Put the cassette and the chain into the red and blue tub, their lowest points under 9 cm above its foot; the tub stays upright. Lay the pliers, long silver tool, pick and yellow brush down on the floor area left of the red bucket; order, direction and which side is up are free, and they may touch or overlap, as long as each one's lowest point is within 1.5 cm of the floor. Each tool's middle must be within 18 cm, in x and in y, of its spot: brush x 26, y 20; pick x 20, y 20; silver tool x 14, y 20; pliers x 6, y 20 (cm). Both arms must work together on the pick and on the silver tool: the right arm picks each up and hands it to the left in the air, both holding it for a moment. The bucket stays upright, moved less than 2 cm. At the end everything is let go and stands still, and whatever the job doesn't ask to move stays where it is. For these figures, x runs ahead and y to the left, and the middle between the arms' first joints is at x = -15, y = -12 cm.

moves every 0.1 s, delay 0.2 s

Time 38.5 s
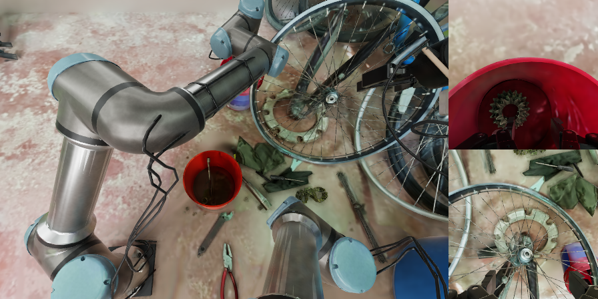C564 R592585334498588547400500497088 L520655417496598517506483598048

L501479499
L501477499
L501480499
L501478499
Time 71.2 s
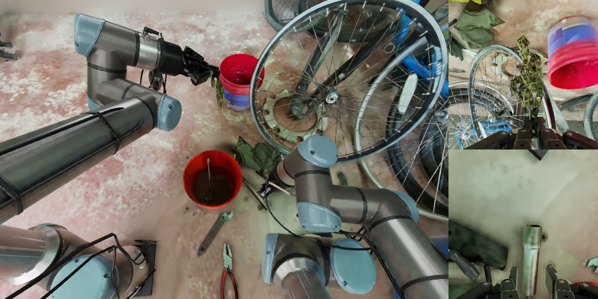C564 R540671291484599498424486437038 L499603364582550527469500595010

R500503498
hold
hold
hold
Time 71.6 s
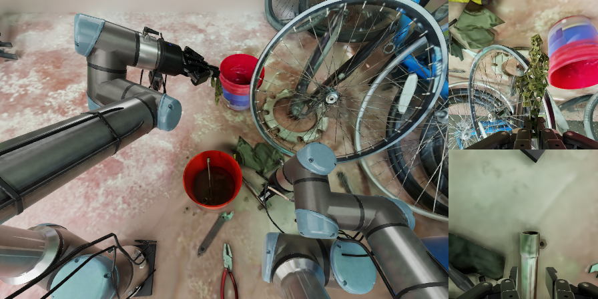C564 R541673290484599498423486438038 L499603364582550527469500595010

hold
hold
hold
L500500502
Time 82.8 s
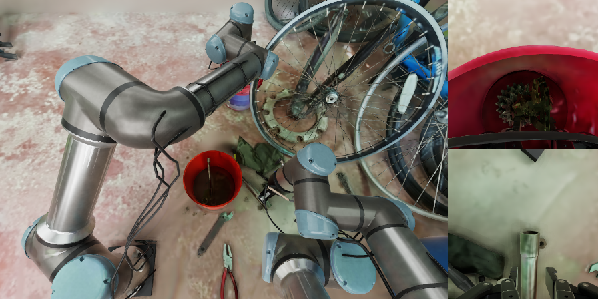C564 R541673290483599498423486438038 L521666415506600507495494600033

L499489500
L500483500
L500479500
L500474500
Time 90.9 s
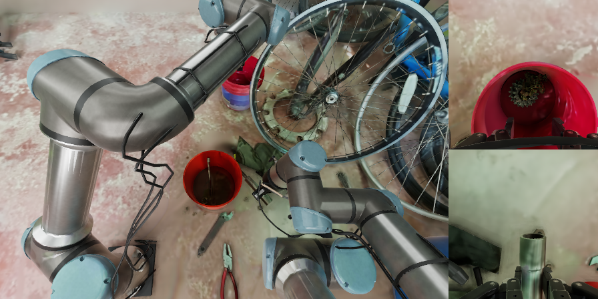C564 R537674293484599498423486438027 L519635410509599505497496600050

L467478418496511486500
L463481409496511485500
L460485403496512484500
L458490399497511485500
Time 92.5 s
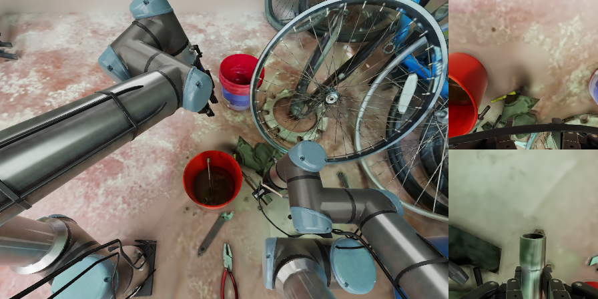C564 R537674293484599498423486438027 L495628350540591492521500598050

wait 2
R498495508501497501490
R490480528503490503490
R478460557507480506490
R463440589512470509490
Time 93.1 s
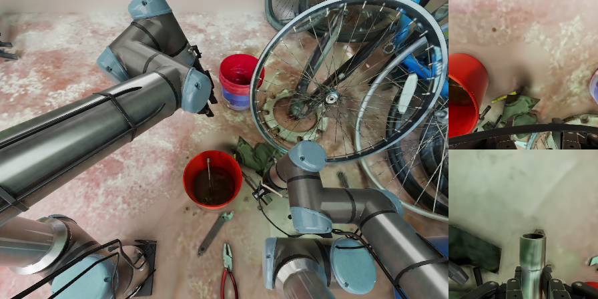C564 R537674294483599498424486437027 L495628350540591492521500598050

R449426614516461511490
R456440596513468509490
R448438604515465510490
R444442603516465510490
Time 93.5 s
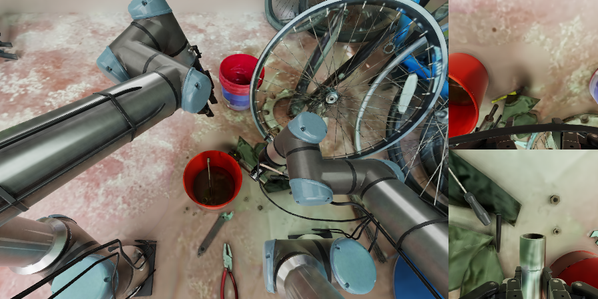C564 R528660315476597502443488419027 L495628350540591492521500598050

R454455581513472508490
R454459577513473507490
R463469559510479506490
R473479542507485504490
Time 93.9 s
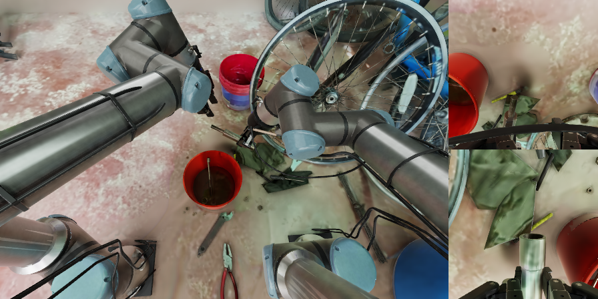C564 R516647337468594506466494406027 L495628350540591492521500598050

R482487526505490502490
R490493514503495501490
R494496507502497501490
R497498503
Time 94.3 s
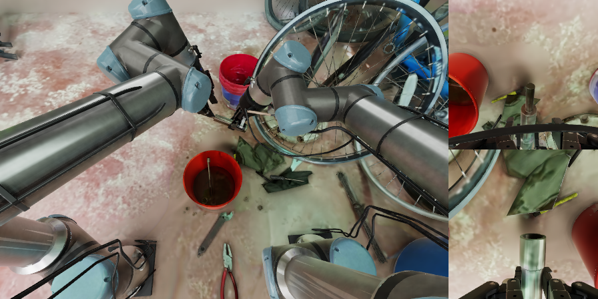C564 R510642346464593507478499402027 L495628350540591492521500598050

R498498502
R499499501
hold
hold
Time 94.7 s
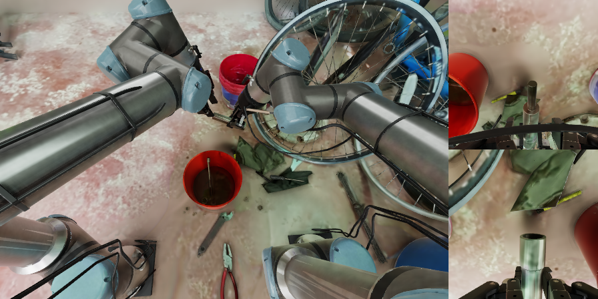C564 R509642347463593508479500402027 L495628350540591492521500598050

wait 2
L501502500
L502504500
L504509499
L506513499
L507517498
L508518498
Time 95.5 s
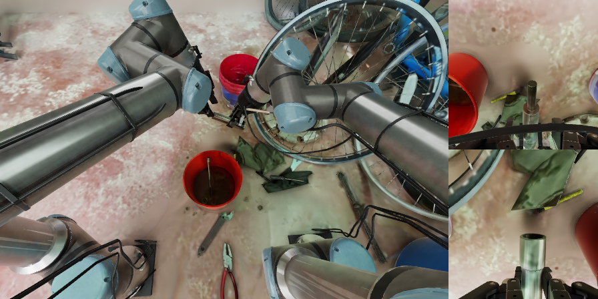C564 R509642347463593508480500402027 L496629350540591492521500598050

L508519498
L508520498
L508520498
L509520498
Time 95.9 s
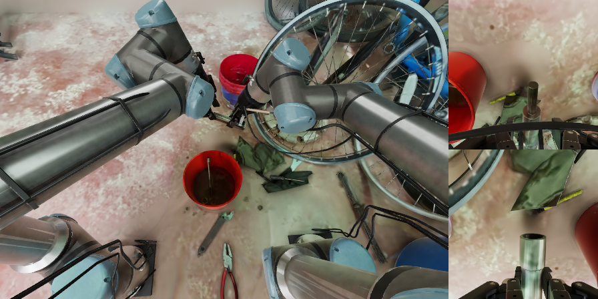C564 R509642347463593508479500402027 L497634350540591492521500598050

L508518498
L507516498
L505511498
L503507499
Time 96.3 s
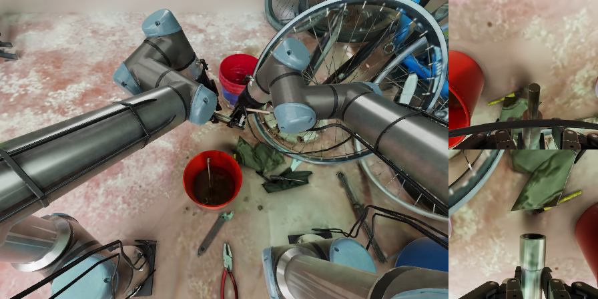C564 R509642347463593508479500402027 L499638349540591492521500598050

L502504499500499501460
L501503499500499501460
L500502499500500501460
hold
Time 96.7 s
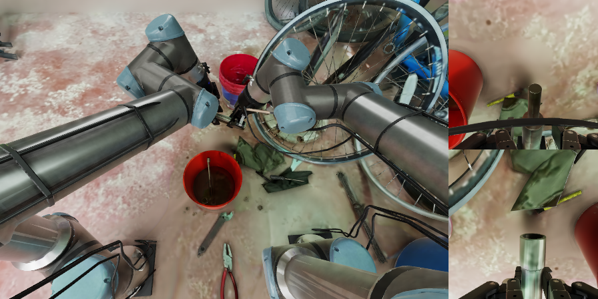C564 R509642347463593508479500402027 L500639349540591492520500598050

L500501499500500500464
L500500500500500500474
L500500500500500500474
L500500500500500500474
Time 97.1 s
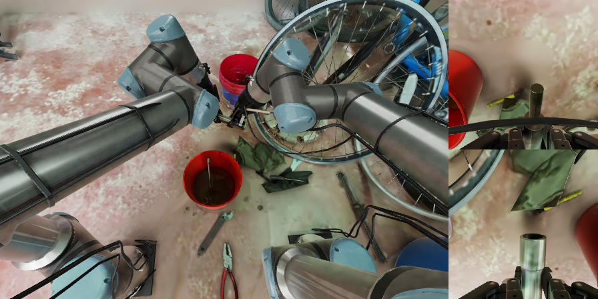C564 R510642347463593508479500402027 L500640349539592492520500598026

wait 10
R499499500500500500520
R499499500500500500520
R499499500500500500520
R499500500500500500520
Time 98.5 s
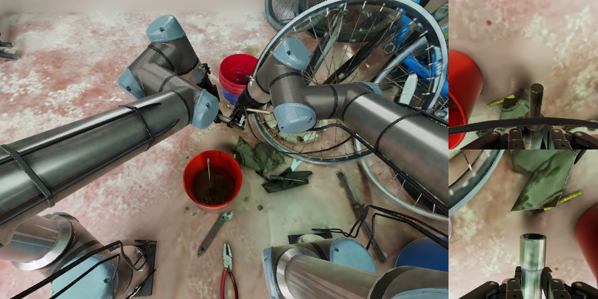C564 R510642347463593508479500402027 L500640349539592492520500598026

R500500500500500499514
hold
hold
hold
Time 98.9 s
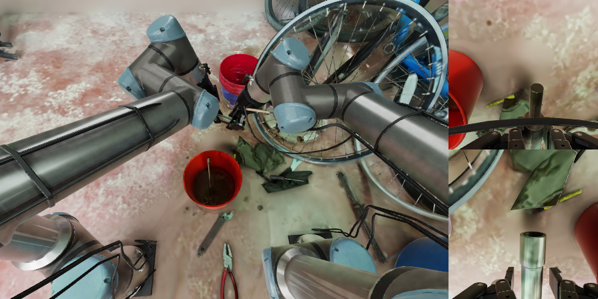C564 R509642347463593508480500402047 L500640349539592492520500598026

hold
hold
hold
hold
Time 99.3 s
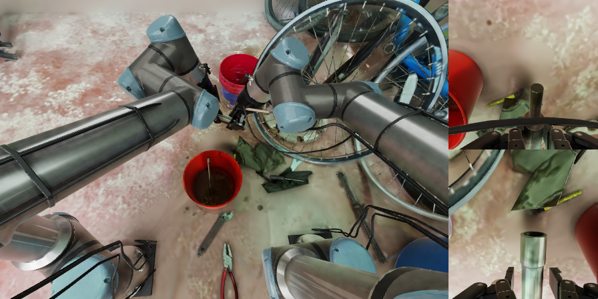C564 R509642347464593508480500402047 L500640349539592492520500598026

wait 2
R501498500
R502496500
R503492499
R504489499
R505488499
R504490500
R504490500500500500485
R504491500500500500485
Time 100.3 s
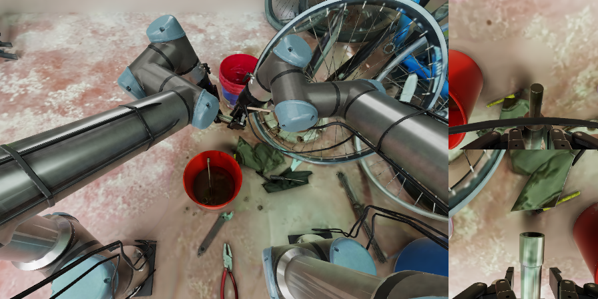C564 R510640347464593507480500402047 L500640349539592492520500598026

R504491500500500500485
R503491500
R503491500
R503492500
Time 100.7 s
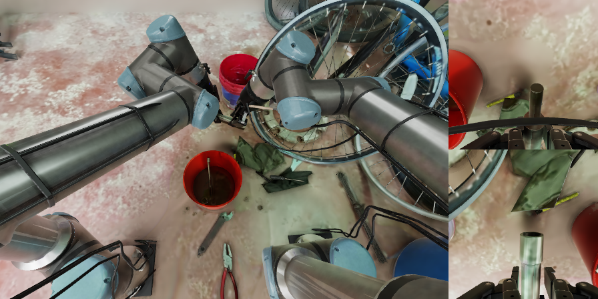C564 R511638347464593507480500402032 L500640349539592492520500598026

R503492500
R503493500
R502494500
R502494500
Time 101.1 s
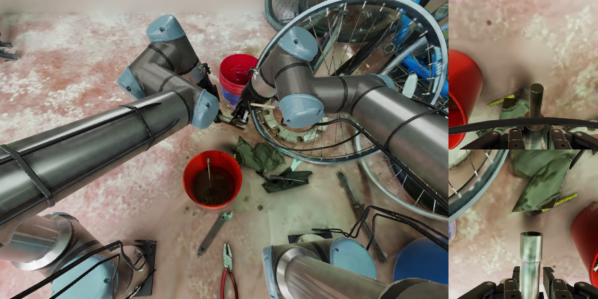C564 R512636347464593507480500402032 L500640349539592492520500598026

R502494500
R502495500
R502495500
R502495500
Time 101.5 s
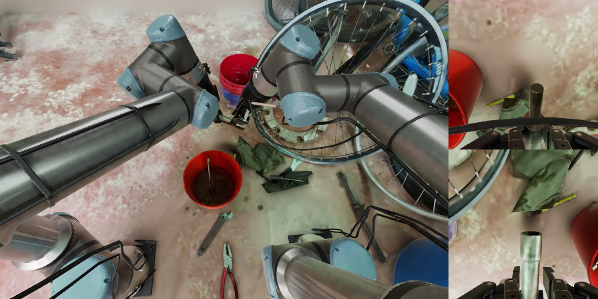C564 R512635347464593507480500402032 L500640349539592492520500598026

R502495500
R502495500
R502495500
R502495500
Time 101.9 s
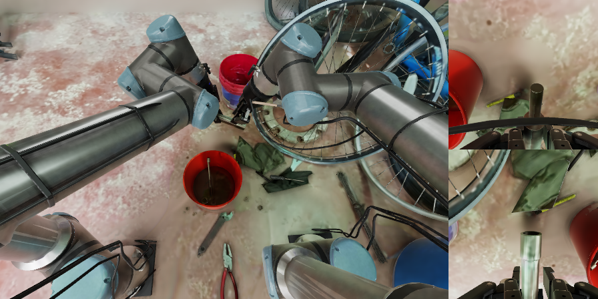C564 R512634346464593507480500402032 L500640349539592492520500598026

R502495500
R501496500
R501496500
R500497500
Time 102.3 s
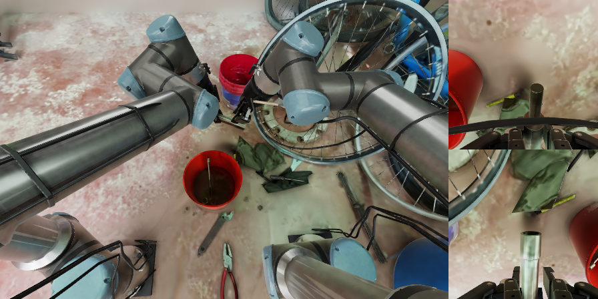C564 R513633346464593507480500402032 L500640349539592492520500598026

R500498500
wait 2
L492504500
L469515499499498498490
L437530495497496497490
L401547486496494494490
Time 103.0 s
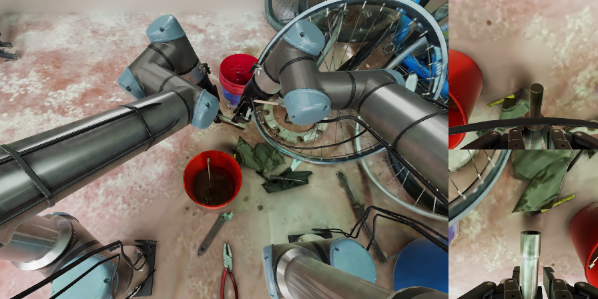C564 R513633346464593507480500402032 L499640349539592492520500598026

L370560471496491492490
L391550472497493493490
L381556455497491491490
L414540462498493493490
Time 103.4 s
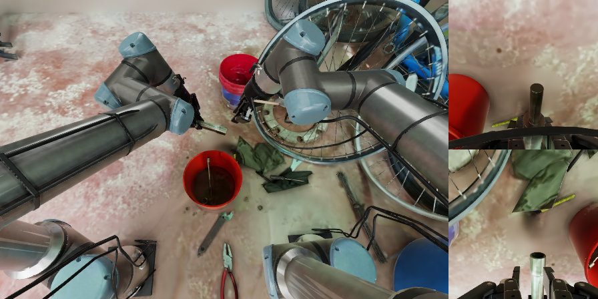C564 R513633346464593507480500402032 L475652345544589491515503599026

L404546444499491490490
L401549426500489488490
L421539437500491490490
L423539424502490489490
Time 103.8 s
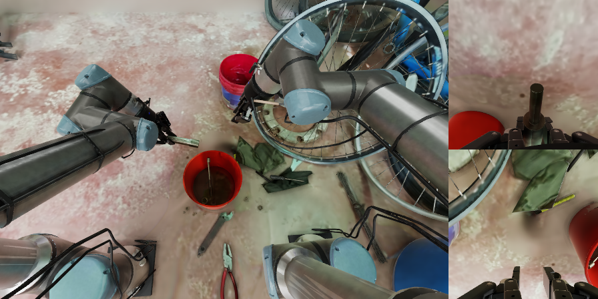C564 R513633346464593507480500402032 L451663334551586493508503600026

L435535420503489489490
L445532420503490490490
L459525432503491491490
L474516453502494494490
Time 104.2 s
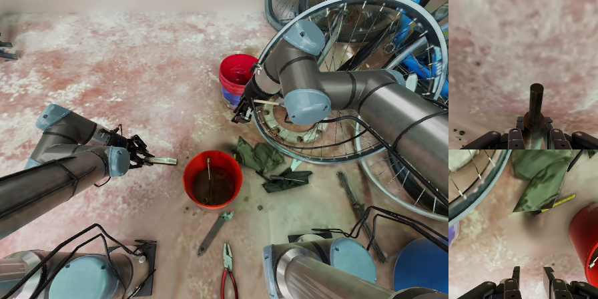C564 R513633346464593508480500402032 L433673316559581499500502600026

L486509471502496496490
L493504485
L497502493
L498500497
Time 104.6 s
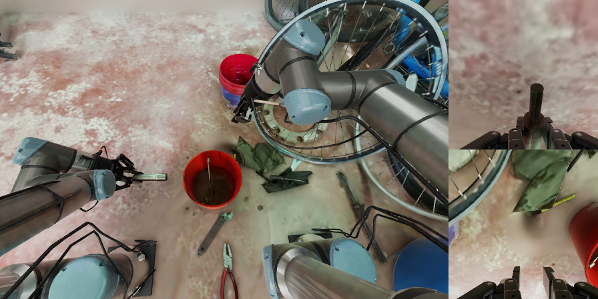C564 R513633346464593508480500402032 L427677305563578503495500600026

hold
hold
hold
hold
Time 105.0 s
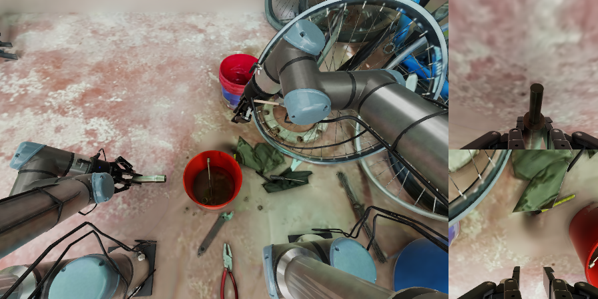C564 R513633346464593507480500402032 L426677304563577504494500600026

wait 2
L501503500
L501505500
L500510500
L500515500
L500517500
L500518500
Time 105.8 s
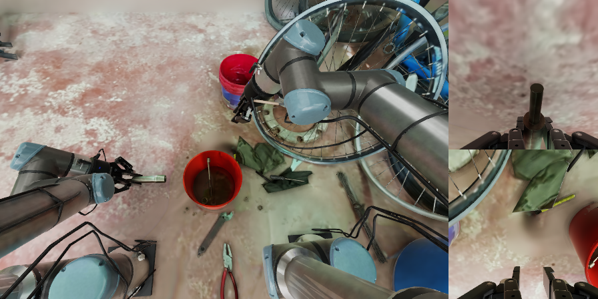C564 R513633346464593507480500402032 L426678304563577504494499600026

L500516500
L500514499
L500512499
L500510499
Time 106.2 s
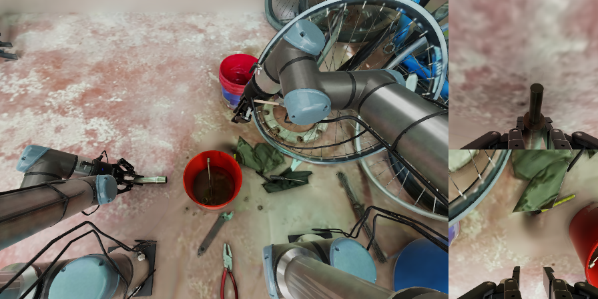C564 R513633346464593507480500402032 L426682304563577504494499600026

L500507500
L500504500
L500502500499500500522
L500501500499500500522
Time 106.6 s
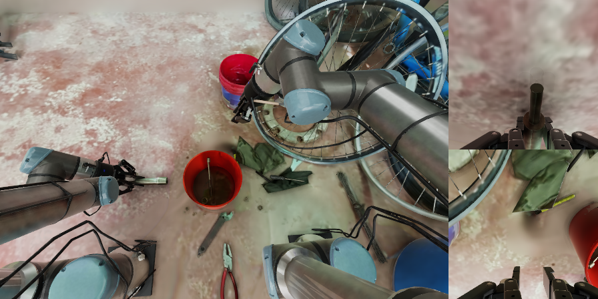C564 R513633346464593507480500402032 L426684304563577504494500600026

L500501500500500500522
L500501500500500500522
L500500500500500501518
hold
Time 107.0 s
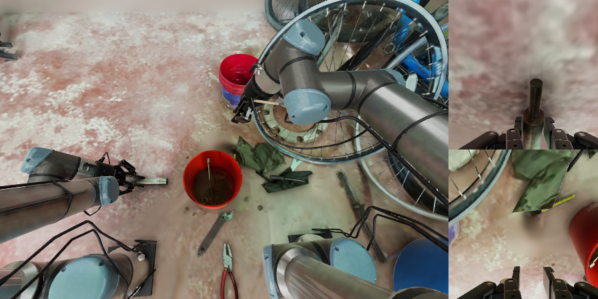C564 R513633346464593507480500402032 L426684304563577503494500600047

hold
hold
hold
hold
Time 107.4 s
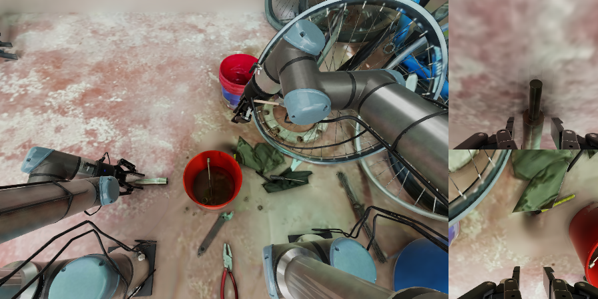C564 R513633346464593507480500402032 L426684304563578504494500600048

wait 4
L500498500
L499495500
L499490501
L498485501
L498482502500500499490
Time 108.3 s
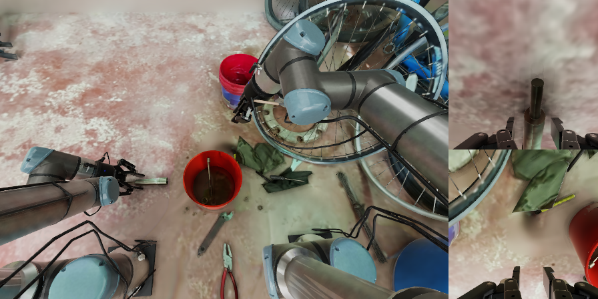C564 R513633346464593507480500402032 L426684304563578503494500600048

L497480501500500499490
L496479501500500500490
L495479501
L494479501
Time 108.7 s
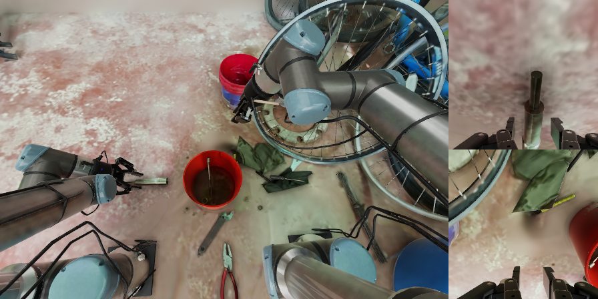C564 R513633346464593507480500402032 L426680304563578503495501600040

L493479501
L493481501
L494484501
L495488501
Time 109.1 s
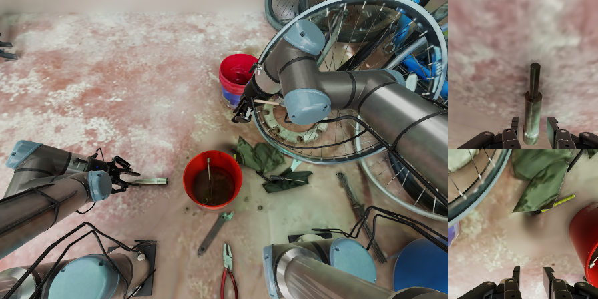C564 R513633346464593507480500402032 L425675304563578503495501600038

L497492501
L498495501
L499498501
L499499501
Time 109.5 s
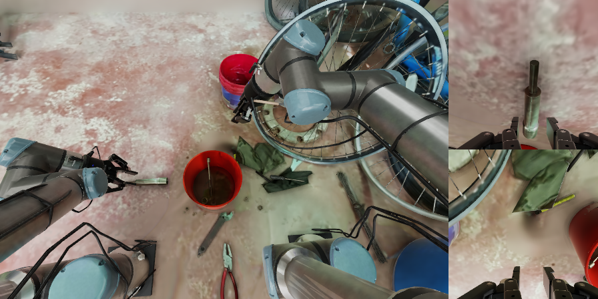C564 R513633346464593507480500402032 L424672304563578503495501600038

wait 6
R510505497
R535518488501500496500
R568537473501499491500
R600558452501498486500
R587552457501498488500
